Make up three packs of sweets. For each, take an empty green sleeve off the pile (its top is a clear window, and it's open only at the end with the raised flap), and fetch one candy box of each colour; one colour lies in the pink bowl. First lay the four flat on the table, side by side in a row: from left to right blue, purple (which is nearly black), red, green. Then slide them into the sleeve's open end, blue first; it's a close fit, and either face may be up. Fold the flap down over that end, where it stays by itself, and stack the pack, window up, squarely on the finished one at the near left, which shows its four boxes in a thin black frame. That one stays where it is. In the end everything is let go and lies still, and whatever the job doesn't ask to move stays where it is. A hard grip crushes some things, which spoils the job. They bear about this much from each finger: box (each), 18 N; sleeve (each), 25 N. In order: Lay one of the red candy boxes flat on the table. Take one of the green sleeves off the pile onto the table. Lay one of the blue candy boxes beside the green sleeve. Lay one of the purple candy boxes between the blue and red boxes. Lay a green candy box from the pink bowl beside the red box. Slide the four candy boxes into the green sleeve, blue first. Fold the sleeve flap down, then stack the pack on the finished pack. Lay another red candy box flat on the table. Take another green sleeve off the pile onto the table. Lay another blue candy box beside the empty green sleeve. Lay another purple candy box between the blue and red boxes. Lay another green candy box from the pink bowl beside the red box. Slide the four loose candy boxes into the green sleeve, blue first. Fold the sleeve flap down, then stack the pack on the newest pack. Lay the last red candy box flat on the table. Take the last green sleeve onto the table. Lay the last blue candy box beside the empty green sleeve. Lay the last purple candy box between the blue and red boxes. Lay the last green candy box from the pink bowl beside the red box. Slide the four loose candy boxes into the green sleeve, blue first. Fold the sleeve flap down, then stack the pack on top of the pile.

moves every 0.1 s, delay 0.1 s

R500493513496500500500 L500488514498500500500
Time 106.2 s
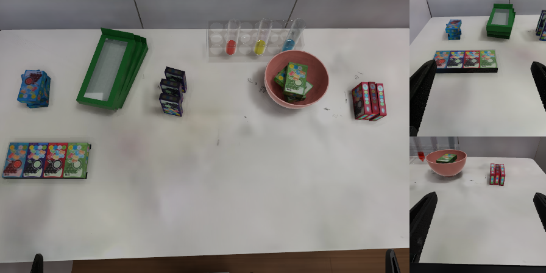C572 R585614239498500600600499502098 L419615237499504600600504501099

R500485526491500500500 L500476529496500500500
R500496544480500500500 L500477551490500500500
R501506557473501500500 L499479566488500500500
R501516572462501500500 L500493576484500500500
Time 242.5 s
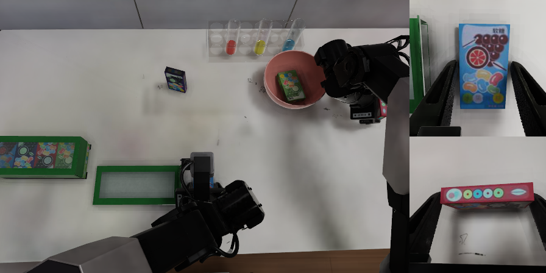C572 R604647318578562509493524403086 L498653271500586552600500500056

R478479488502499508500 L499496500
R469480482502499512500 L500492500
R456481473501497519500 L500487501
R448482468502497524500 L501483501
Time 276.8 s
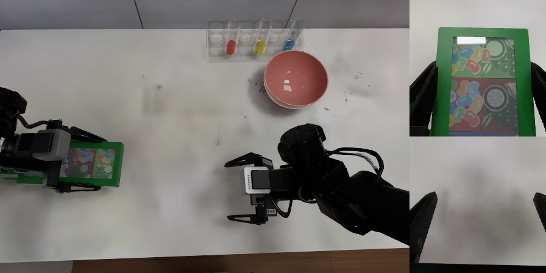C572 R512638265421562498498500600098 L446628278579562498498499400087

R511493499 L452498518
R506497500 L461503515
R502499500 L467507513
R501500500 L476510508
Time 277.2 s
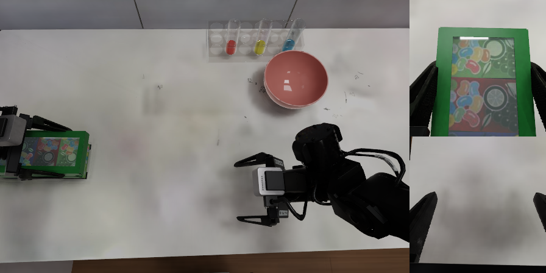C572 R515636265421562499498499600098 L429630284579562499499499400087

L483512505
L491509502
L495506502
L499500502
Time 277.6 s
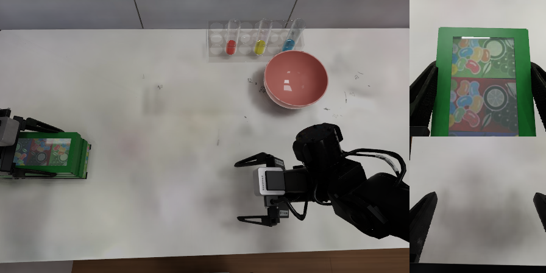C572 R515636265421562499498500600098 L423636285579562499500498400087

L500497502
L500495502
L500495502
L500495502
L500495502
L500495502
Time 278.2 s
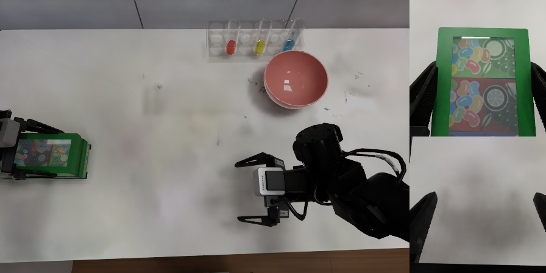C572 R515636265421562499498500600098 L422637285579562499500499400087

L500496501
L500497501
hold
hold
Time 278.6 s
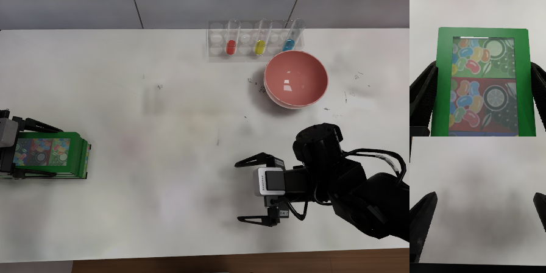C572 R515636265421562499498500600098 L422636285579561500500500400087

hold
L498504499501501500500
L496509499501501501500
L497511499
L499510498
L500507498
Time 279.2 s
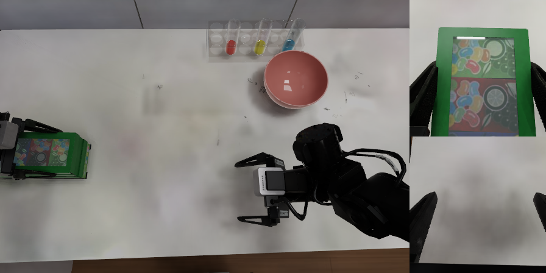C572 R515636265421562499498500600098 L421638285578562501499502400087

L500504499
L500503499
L500503499
L500503499
L500503499
L500502500
L500502500
L500502500
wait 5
L500501500500501500514
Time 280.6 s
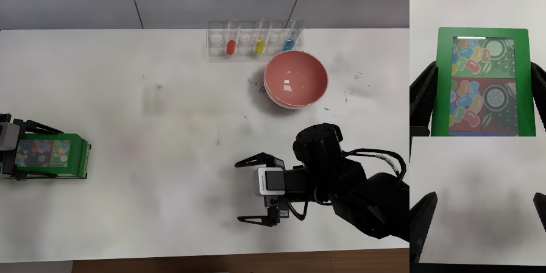C572 R515636265421562499498500600098 L421638285578562501500502400087

L500501500500501500512
L500499500500500500508
L500496500
L500493500
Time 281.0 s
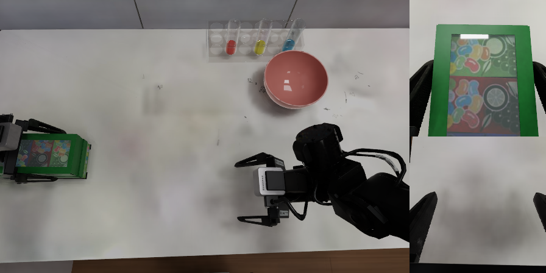C572 R515636265421562499498500600098 L421640285579562500499501400097

L500491500
L500486500
L500483500
L500478499501496500500
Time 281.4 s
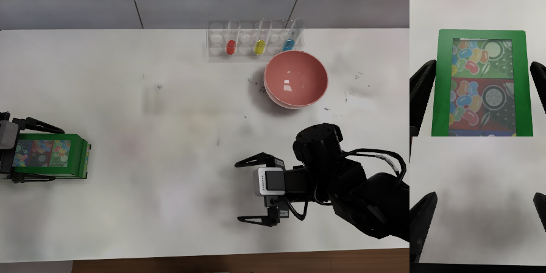C572 R515636265421562499498500600098 L421637284579562499499500400097

L501475497501493500500
L502472488501484500500
L504473481501477500500
L505477476502480501500
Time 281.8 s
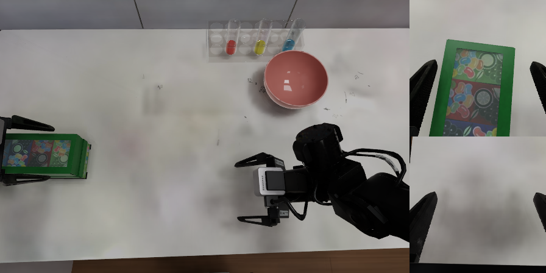C572 R515636265421562499498500600098 L422628283578562512515499401097

L505482477502484501500
L504489483501490500500
L503493487501494500500
L501497494501497500500
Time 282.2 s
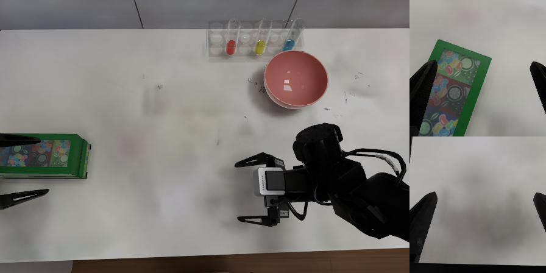C572 R515636265421562499498500600098 L423622275573562527534501406097

L501499497
hold
hold
L500498500
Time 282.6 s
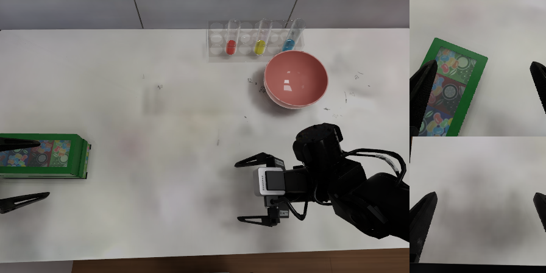C572 R515636265421562499498500600098 L424622274573562529536501407097

L500498500
hold
hold
hold
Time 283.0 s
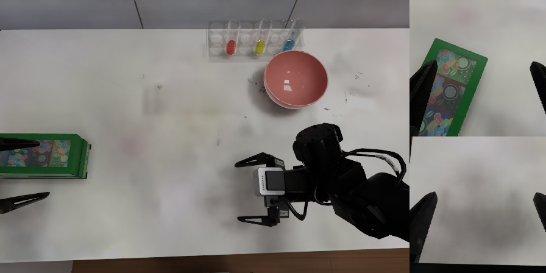C572 R515636265421562499498500600098 L424622274573562529536502407097

hold
hold
hold
hold
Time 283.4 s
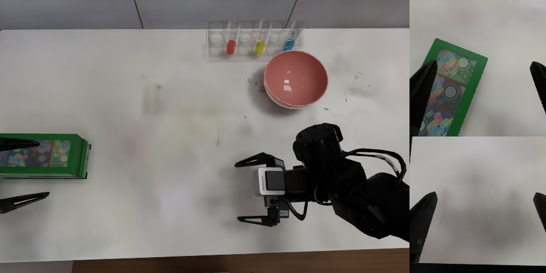C572 R515636265421562499498500600098 L424622274573562529536502407097

hold
hold
hold
hold
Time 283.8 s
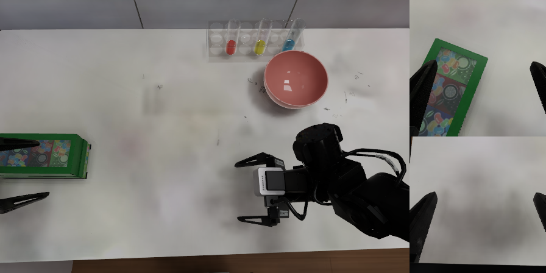C572 R515636265421562499498500600098 L424622274573562529536502407097

done
